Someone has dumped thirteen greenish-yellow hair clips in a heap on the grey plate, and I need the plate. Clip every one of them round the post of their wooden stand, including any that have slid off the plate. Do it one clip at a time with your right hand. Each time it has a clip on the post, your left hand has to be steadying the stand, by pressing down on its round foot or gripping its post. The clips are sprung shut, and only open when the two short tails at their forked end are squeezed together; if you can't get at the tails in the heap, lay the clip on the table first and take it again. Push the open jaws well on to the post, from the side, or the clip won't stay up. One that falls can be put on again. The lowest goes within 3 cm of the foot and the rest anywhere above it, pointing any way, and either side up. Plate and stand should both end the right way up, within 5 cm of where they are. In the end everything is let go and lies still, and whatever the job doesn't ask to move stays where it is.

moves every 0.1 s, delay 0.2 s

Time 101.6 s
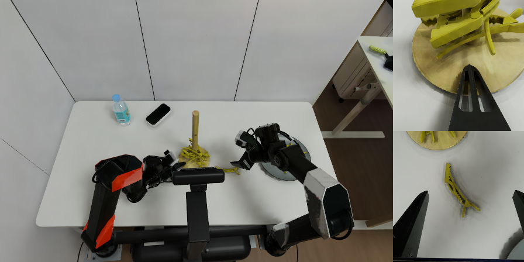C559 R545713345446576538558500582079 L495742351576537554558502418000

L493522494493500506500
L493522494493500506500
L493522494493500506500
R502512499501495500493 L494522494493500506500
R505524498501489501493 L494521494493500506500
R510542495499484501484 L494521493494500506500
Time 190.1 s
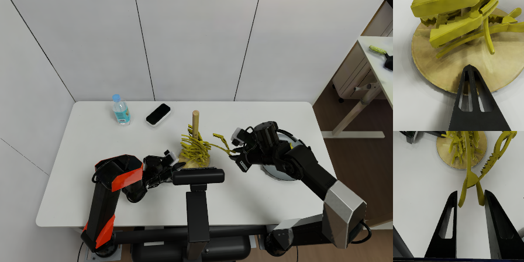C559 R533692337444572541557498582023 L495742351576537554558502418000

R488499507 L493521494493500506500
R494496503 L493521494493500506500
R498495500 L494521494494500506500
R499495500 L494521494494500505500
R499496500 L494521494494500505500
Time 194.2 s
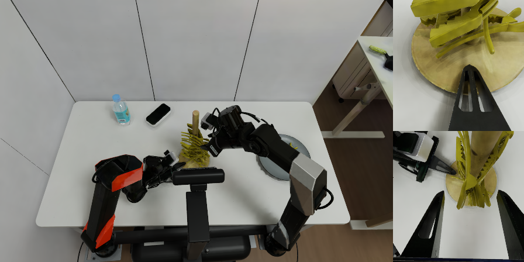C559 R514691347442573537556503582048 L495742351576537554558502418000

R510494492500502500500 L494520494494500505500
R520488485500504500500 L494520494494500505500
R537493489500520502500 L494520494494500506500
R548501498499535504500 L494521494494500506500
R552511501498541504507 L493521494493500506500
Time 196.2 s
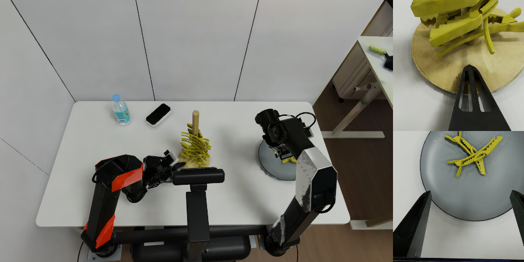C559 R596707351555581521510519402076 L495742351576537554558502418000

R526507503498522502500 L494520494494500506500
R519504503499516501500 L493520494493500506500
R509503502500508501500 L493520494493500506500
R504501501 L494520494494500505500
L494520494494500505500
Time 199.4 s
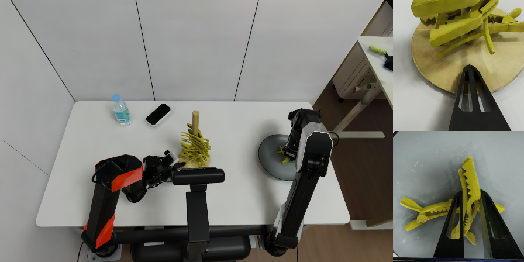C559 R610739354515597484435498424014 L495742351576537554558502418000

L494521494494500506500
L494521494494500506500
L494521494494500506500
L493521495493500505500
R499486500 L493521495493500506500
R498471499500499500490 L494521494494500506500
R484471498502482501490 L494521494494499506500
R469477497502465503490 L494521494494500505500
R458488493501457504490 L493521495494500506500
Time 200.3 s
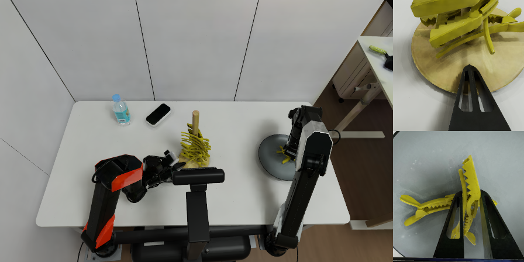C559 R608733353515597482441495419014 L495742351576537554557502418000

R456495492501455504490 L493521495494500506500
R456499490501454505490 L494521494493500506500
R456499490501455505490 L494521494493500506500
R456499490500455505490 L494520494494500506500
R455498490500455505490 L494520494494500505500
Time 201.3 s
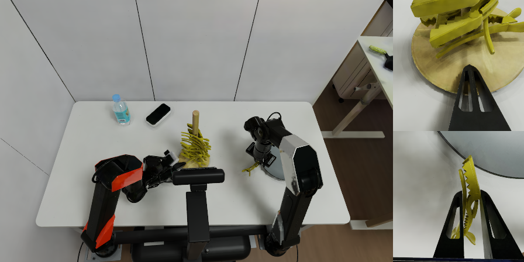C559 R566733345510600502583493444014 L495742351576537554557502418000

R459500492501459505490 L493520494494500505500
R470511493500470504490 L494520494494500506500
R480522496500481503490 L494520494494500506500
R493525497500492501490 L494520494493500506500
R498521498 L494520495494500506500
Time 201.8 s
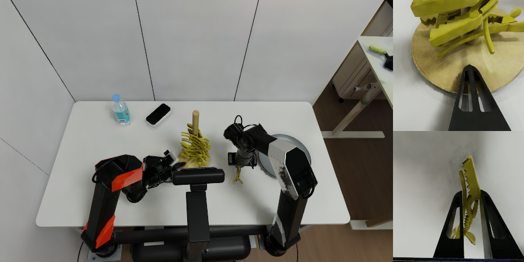C559 R550738342500600505600500501014 L495742351576537554558502418000

R500510499501500500532 L494520494494500505500
R501502500501500500532 L494520494494500505500
R500498500501499501525 L494520494494500505500
R500497501501499501507 L494520494494500506500
R501497501 L494521494494500506500
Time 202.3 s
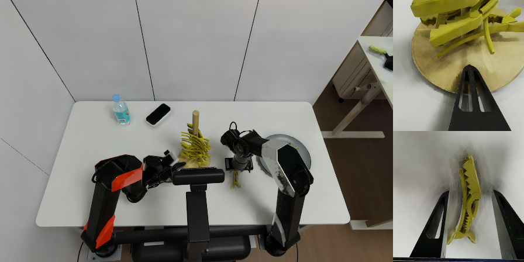C559 R549744341500600504600500503044 L495742351576537554557502418000

R500497501 L494521494494500505500
R500497501 L493521495494500505500
R500498501 L494521494494500506500
L494521494493500506500
L494521494493500506500
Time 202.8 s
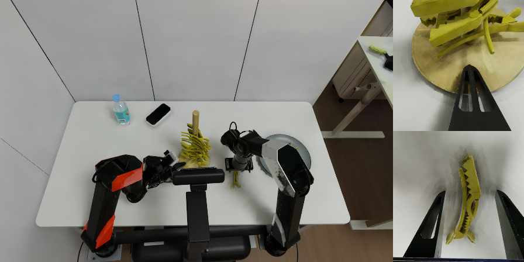C559 R549744341500600504600500503045 L495742351576537554558502418000

L494521494494500506500
L494520494494500506500
L494520494494500506500
L493520495494500506500
L493520495494499506500
R500487498503500500500 L494520494494500505500
R500474495505500500500 L494520494494500505500
R497479482520498502500 L493520495494500506500
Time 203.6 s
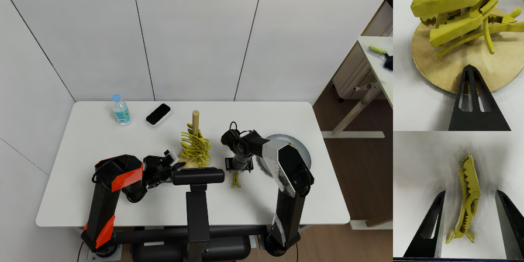C559 R549743341500600505600500503045 L495742351576537554557502418000

R494493470534496503500 L494520494494500506500
R496503458533494502500 L494520494493500505500
R497507461530494501500 L494520494494500505500
R498507470521494501500 L494520494494500506500
R498506478514495500500 L494520494494500506500
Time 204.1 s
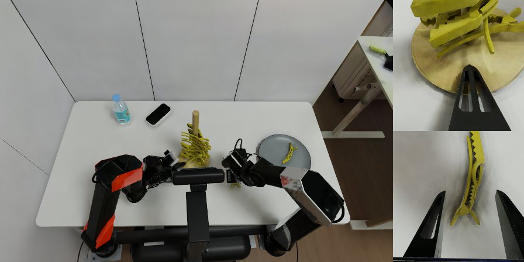C559 R548737331496586551600501506045 L495742351576537554557502418000

R499503489507498500500 L494520494494500506500
R499503494 L493520494494500506500
R499501498 L493520495494500506500
L493520495493500506500
L494520494493500505500
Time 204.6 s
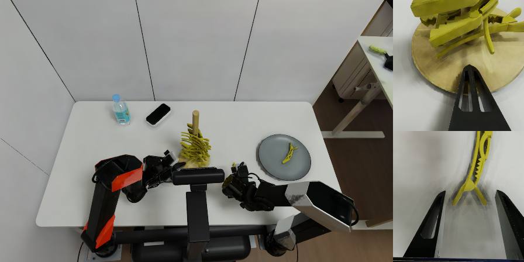C559 R547739326493579561599500511045 L495742351576537554557502418000

L494520494494500505500
L494520494494500505500
L494520494494500505500
R501507500 L494520494494500506500
R502514500499501500500 L494520494494500506500
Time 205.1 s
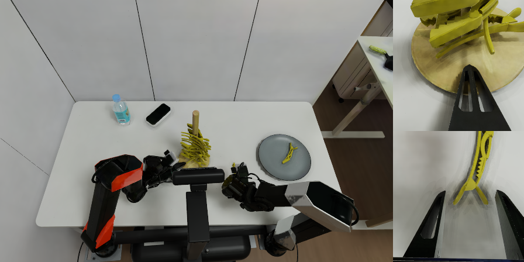C559 R547739326493579561599501511045 L495742351576537554557502418000

R502516500 L494520494494500505500
R502514500 L493520494494500505500
R501508500 L493520494494500506500
R500504500 L494520494494500506500
R500501500499500500460 L494521494494500505500
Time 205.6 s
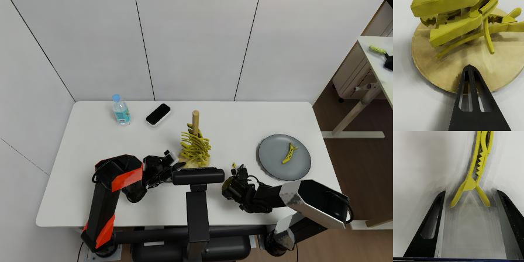C559 R547744326494579561600501509045 L495742351576537554557502418000

R500502500499500500460 L494521494494500505500
R500501500499500500467 L494521494493500506500
R500501499499500500477 L494521494493500506500
R500501499499500500477 L494521494494500506500
R500501499500500499477 L494520494494500506500
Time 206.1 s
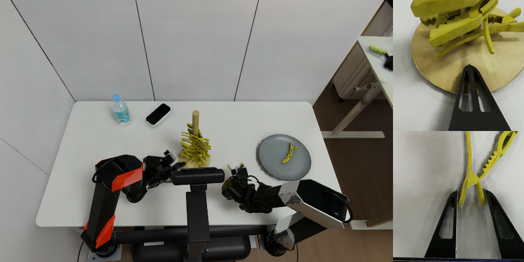C559 R547744326493579561600501509023 L495742351576537554557502418000

L494520494494500506500
L493521494494500505500
L493520495494499505500
L494521494493500506500
L494521494493500506500
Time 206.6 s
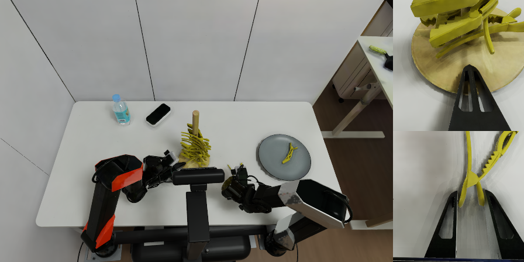C559 R547744326494579561600501509023 L495742351576537554557502418000

L494520494494500506500
L494520494494500506500
L493521494494500506500
R500488500 L493520495494499505500
R500474500 L493520494493500505500
R497455503501492502490 L494521494494500506500
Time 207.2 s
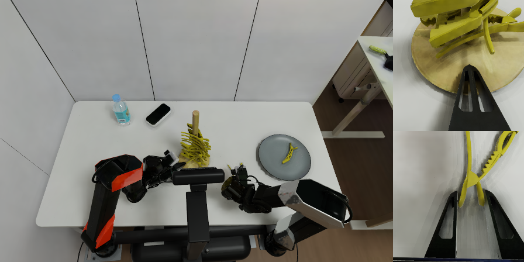C559 R548744325496580560600498510023 L495742351576537554557502418000

R492441507502485505490 L494521494494500506500
R492432510503480505490 L494521494494500506500
R492428511503476505490 L493521494493500506500
R493427511504474505490 L493521494493500506500
R495427512504474505490 L494521494494500506500
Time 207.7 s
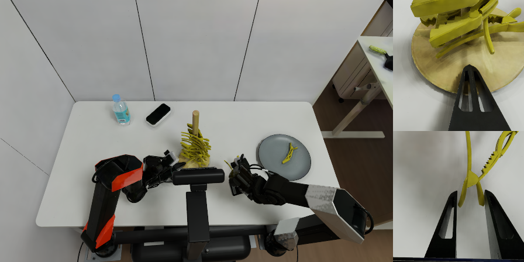C559 R546723325481582554593498536023 L495742351576537554557502418000

R495427512503475505490 L494521494494500505500
R495427514504476504490 L494521494494500505500
R485443521504480503490 L494521494494500506500
R476458527503485502490 L494521494493500506500
R471482528502493501490 L494521494493500506500
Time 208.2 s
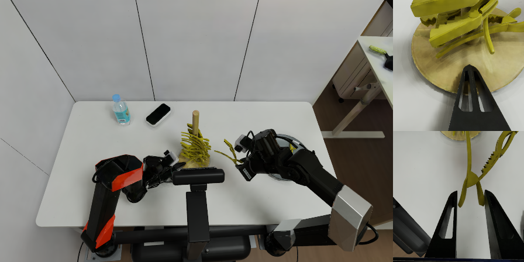C559 R542692328453580538565502576023 L495742351576537554557502418000

R469496527 L494521494494500506500
R475502519 L494521494494500506500
R481500515 L493520494493500506500
R490497509 L493520495493499506500
R496495505 L494520494494500505500
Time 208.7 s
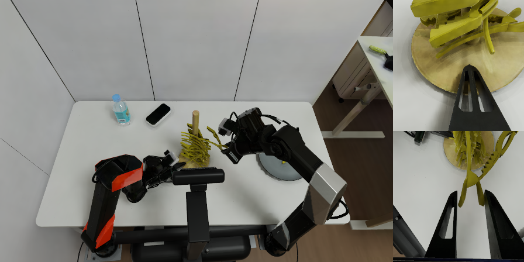C559 R529687338449580532556502583023 L495742351576537554557502418000

R500494503 L494520494494500505500
R501494503 L493520494494500505500
R501494503 L494520494494500506500
R500494502 L494520494494500506500
R501495502 L494521494494500505500
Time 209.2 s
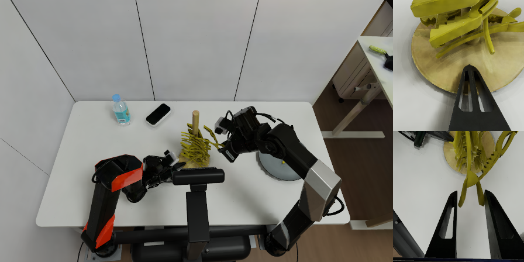C559 R527688339449580532556502583023 L495742351576537554557502418000

R501496501 L493521495494500505500
R500498500 L494521494494500506500
L494521494493500506500
L494521494493500506500
L494520494494500506500
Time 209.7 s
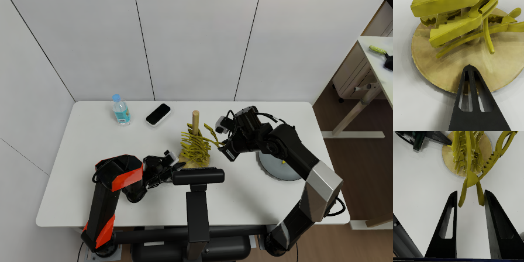C559 R527686340449579534557501582023 L495742351576537554557502418000

L494520494494500506500
L494520494494500505500
R489500506498500500490 L493520495494499505500
R477499511 L493520494494500506500
R470501515 L494520494494500506500
R471503513 L494520494493500506500
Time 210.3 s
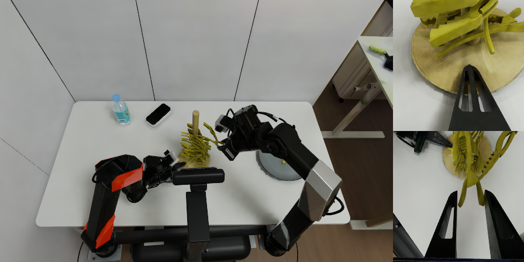C559 R524685342448578535557502582023 L495742351576537554557502418000

R477502512 L493521494493500506500
R482501511 L493520495494500505500
R490501506 L494520494494500505500
R496501503 L494521494494500506500
R500502501499500499526 L494521494494500506500
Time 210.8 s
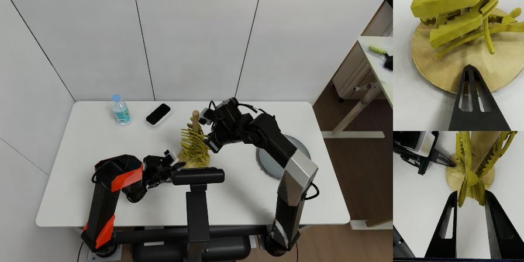C559 R514685347448579533556502583023 L495742351576537554557502418000

R500501501499500500526 L494521494494500505500
R500501501499500500522 L493521494494500505500
R500502500499500500505 L493521494494500506500
L494522494493500506500
L494522494493500506500
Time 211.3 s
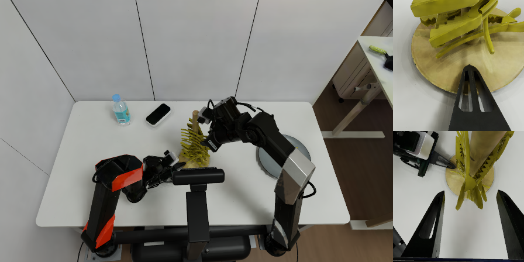C559 R514685347448579533557502582048 L495742351576537554557502418000

L494521494493500506500
L494521494493500506500
L494521494494500506500
L494520494494500506500
L494520494494500506500
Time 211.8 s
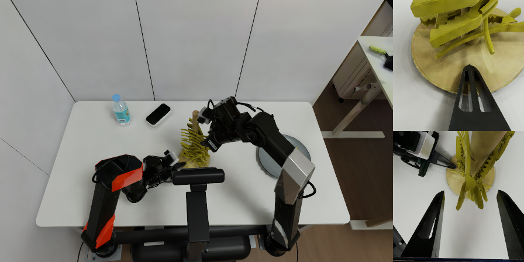C559 R514685347448579533557503582048 L495742351576537554557502418000

L493520494493500506500
L493520494493499506500
L493520494494500505500
L493520494494500505500
L493520494494500506500
L494521494494500506500
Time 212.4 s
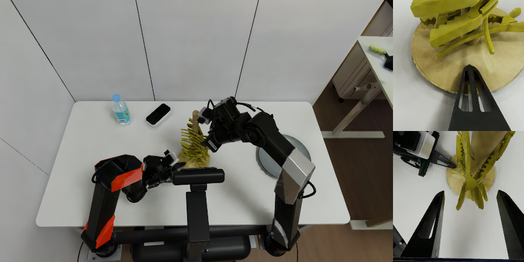C559 R514686347448579533557503582048 L495742351576537554557502418000

L494521494494500505500
R512495493500498499500 L494521494494500505500
R523490485501496498500 L494521494494500506500
R543501491502487494500 L494521494493500506500
R556515500503477490500 L494521494493500506500
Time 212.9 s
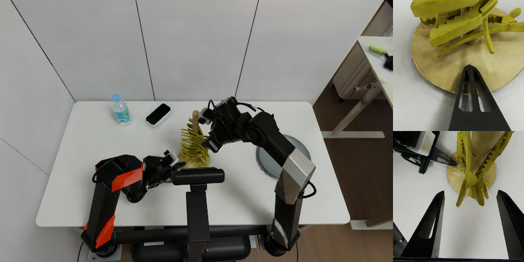C559 R517686345449580531555503584048 L495742351576537554557502418000

R566529511501477486495 L494521494494500506500
R565533512500477486495 L494521494494500506500
R565533513500476486494 L493521495494500506500
R565534512500476486500 L493520495494499506500
R564534512500476487495 L494520494493500506500
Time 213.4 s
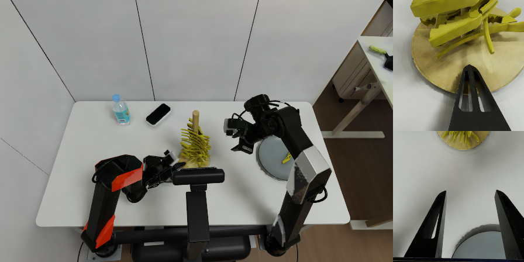C559 R546696348456589513508489599043 L495742351576537554557502418000

R563533511500476487500 L494520494494500505500
R564533511500476486495 L493520495494499505500
R563533511500476486500 L494520494494500505500
R563532510500476486500 L494520494494500506500
R563532510501475486500 L494521494494500506500
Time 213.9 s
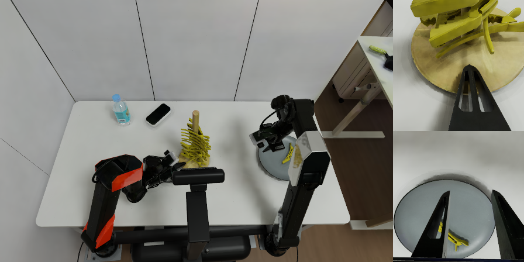C559 R573711353474597501463489592036 L495742351576537554557502418000

R562532511501475487495 L493521494494500506500
R561532511501475487495 L493521495493499506500
R551532509501480489495 L494521495494500506500
R541531506501484491500 L494521494494500506500
R523526502500492495500 L493521494494500505500
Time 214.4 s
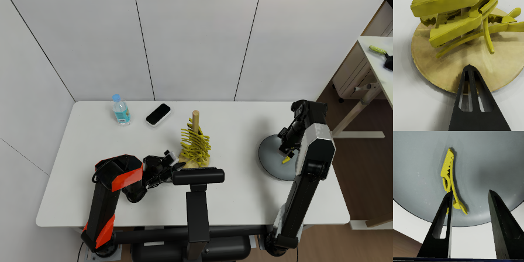C559 R605728360500600498422501563030 L495742351576537554557502418000

R509523500 L493521494494500505500
R501513500 L494521494493500506500
R500505499 L494521494493500506500
L494521494493500506500
L494521494494500506500
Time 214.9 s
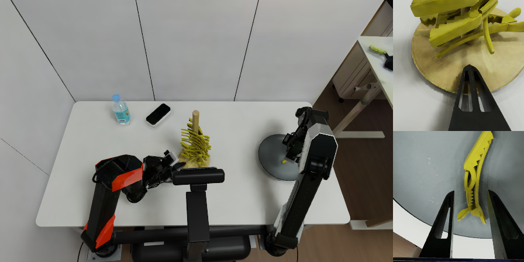C559 R611737360504600498418504557029 L495742351576537554557502418000

L494521494494500506500
L494520494494500506500
L493520495494500506500
L493520495493500506500
R497505497501503502500 L494520494493500505500
R494511493501508504500 L494520494494500505500
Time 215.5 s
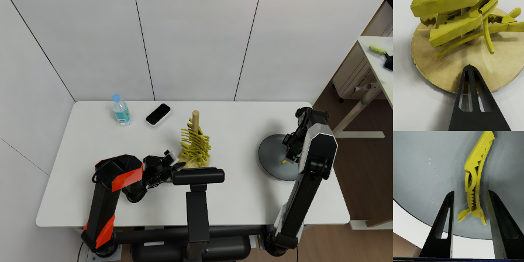C559 R611737360504600498418505557029 L495742351576537554557502418000

R495514493500506503500 L494520494494500505500
R499514496 L494520494494500506500
R500508499 L494520494494500506500
R500503499 L494521494494500505500
R500501500500501501471 L493520495494499505500
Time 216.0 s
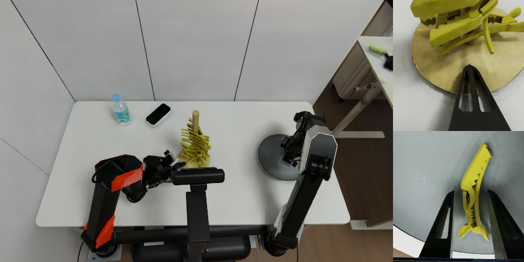C559 R609742359502600499421502562029 L495742351576537554557502418000

R500501500500501501471 L493521494494500506500
R500500500500501500484 L494521494494500506500
R500500500500500500486 L494521494493500506500
R500500500500500500486 L493521494493500506500
R500500500500500500486 L493521494494500506500
